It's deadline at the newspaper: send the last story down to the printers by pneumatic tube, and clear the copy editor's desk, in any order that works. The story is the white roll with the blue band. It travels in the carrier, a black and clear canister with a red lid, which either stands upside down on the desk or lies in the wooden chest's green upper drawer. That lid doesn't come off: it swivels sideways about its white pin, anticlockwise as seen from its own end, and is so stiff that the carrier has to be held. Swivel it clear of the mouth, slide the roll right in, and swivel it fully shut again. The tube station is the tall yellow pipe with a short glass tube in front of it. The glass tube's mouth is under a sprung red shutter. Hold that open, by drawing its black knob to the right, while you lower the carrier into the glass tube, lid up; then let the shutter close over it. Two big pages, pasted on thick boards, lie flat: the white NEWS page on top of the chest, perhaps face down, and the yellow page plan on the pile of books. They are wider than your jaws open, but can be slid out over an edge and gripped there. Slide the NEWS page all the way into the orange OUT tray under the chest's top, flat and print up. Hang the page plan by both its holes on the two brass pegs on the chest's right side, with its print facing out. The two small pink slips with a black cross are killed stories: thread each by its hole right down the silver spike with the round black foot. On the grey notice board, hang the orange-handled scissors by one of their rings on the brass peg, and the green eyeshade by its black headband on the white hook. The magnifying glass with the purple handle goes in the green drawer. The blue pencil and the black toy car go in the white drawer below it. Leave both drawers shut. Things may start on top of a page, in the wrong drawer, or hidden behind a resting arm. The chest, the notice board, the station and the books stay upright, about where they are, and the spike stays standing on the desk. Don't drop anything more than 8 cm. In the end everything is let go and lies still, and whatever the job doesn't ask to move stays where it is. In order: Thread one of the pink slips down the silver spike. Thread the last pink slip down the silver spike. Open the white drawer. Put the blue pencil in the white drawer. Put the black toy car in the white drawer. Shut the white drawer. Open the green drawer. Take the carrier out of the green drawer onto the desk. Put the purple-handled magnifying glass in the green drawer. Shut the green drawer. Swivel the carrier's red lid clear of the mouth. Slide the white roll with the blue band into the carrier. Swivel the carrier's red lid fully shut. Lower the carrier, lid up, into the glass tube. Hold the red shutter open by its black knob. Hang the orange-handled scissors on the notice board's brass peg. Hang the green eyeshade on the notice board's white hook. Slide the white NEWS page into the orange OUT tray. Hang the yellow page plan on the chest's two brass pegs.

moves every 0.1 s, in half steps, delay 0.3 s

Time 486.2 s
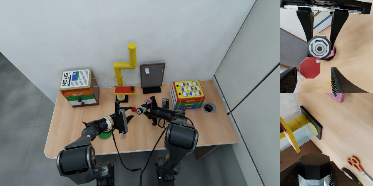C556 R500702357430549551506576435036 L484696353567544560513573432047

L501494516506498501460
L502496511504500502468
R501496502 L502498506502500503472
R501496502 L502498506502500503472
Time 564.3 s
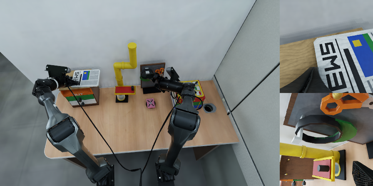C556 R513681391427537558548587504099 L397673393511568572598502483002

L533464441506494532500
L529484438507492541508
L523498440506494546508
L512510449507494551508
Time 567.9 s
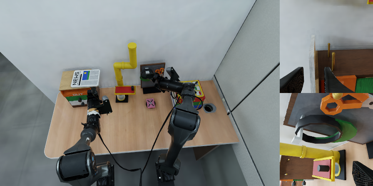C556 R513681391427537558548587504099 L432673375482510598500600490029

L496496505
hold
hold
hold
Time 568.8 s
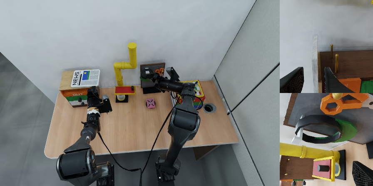C556 R513681391427537558548587504099 L432673377482507598499600493029

L492494524513500501500
L495496518510500501500
L495498515
L495498515
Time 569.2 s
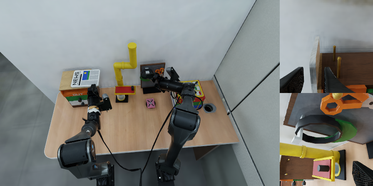C556 R513681391427537558548587504099 L431673381482500598497600500029

L496498517
L497498514
L498500511
L498502508
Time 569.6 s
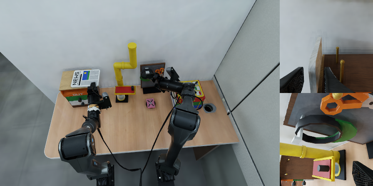C556 R513681391427537558548587504099 L431672383482498598497600502029

L498504504497500499471
L498504501497500499471
L498504501497500499485
L500502500499500498493
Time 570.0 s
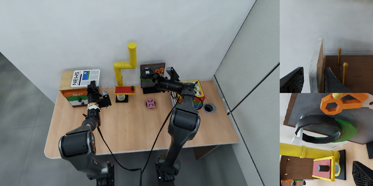C556 R513681391427537558548587504099 L430672385482497598497600502012

L500500500499498498493
L500500500499498498493
hold
hold
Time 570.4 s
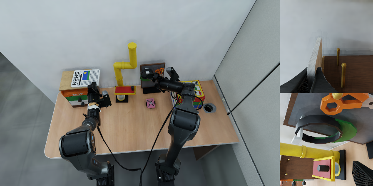C556 R513681391427537558548587504099 L430672385482498598497600502008

hold
hold
hold
hold
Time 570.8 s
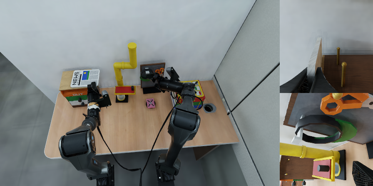C556 R513681391427537558548587504099 L430672385482498598498600501008

hold
L501496497
L501492497
L502484482
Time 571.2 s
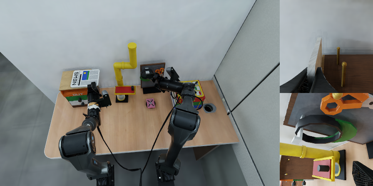C556 R513681391427537558548587504099 L430672385481498598498600501008

L503476467
L496474446
L489476431504500502493
L479484428503500508493
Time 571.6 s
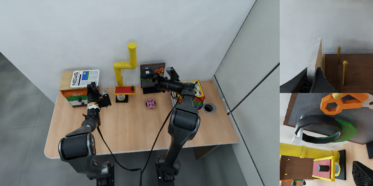C556 R513681391427537558548587504099 L430671383481500598498600500008

L474488431500502512493
L474494431502502511493
L479500430506502506493
L490506426509500499493
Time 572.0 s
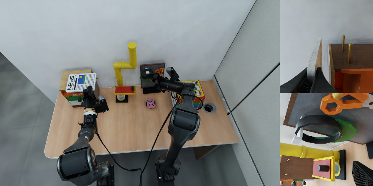C556 R513681391427537558548587504099 L426667370479499598494600500008

L500504423512500497493
L507510426511498495493
L511516436508498495493
L511514455507500496493
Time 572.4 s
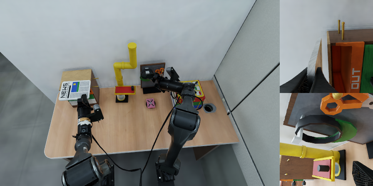C556 R513681391427537558548587504099 L422669359477498597494600501008

L504518473501502497493
L500520486496502498493
L501522490493502497493
L500524493493502497493
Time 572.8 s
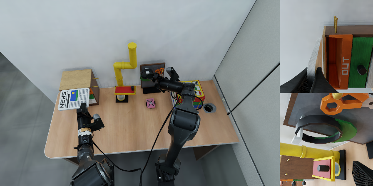C556 R513681391427537558548587504099 L422673351474497597497600502008

L500522493495502496493
L501522497493504497493
L500520500493504497493
L499518503493504497493
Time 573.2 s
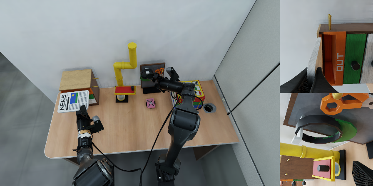C556 R513681391427537558548587504099 L421676350474501596497600498008

L498516504493504497493
L496512505
L498506504
L500500504
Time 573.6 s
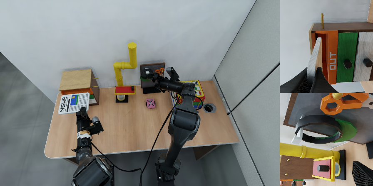C556 R513681391427537558548587504099 L420679349474506597498600493008

L502496503
L502494503
L502494503
L502494503
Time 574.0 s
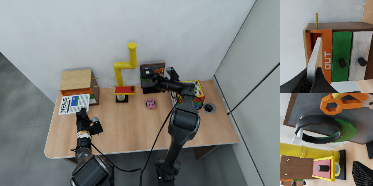C556 R513681391427537558548587504099 L420681349475508596499600491008

L502492503
L501492502
L501494502
hold
hold
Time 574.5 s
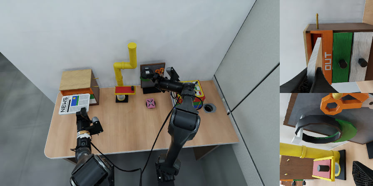C556 R513681391427537558548587504099 L420680350476507597498600492008

hold
L499500503
L497500507503500501493
L496500512
L496498517
L497498521
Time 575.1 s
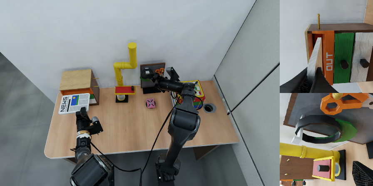C556 R513681391427537558548587504099 L420680350476507597499600493008

L496498524
L497500528
L496500531
L495502537
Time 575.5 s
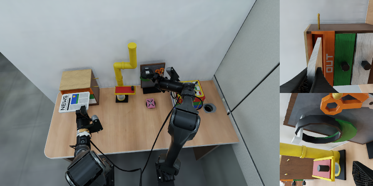C556 R513681391427537558548587504099 L419680354476506597499600494008

L494502539
L495502544
L495502548
L497502550
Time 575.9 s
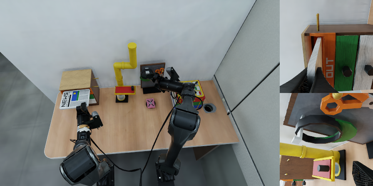C556 R513681391427537558548587504099 L418681360476506597499600493008

L495500548
L498498534
L500498529
L499502524
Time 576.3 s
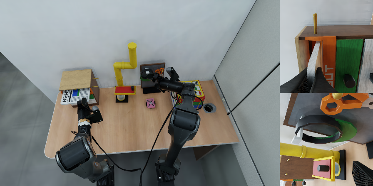C556 R513681391427537558548587504099 L417682368476506597499600493008

L498504523
L500504522
L499502517
L501502516
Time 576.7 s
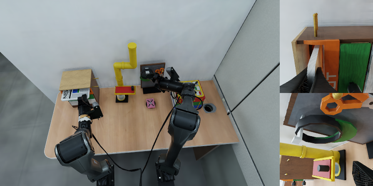C556 R513681391427537558548587504099 L417682372476506597499600494008

L501502516
L501504516
L500504512
L500504504
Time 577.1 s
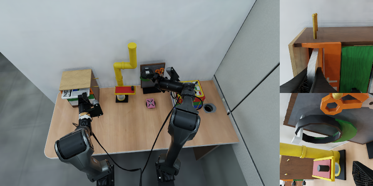C556 R513681391427537558548587504099 L417682375476505597498600495008

L501504502
L503504501
L503504501
L503504501
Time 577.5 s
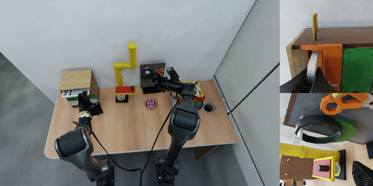C556 R513681391427537558548587504099 L416682376476505597498600494008

hold
hold
hold
L500504500500500500514
L500506500
